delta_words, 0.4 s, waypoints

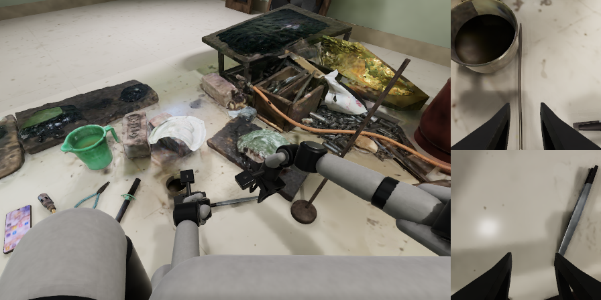R 98 605 384, -29 94 -17, -49 1 87, 40. L -121 695 420, -13 76 64, 98 1 19, 28. Base. Camera 741, 0 72 69, 100 0 0

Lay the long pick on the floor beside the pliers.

R right 0 open 1 L left 6 down 5 away 12 tipnear 1 ccw 1 close 1 B500500500
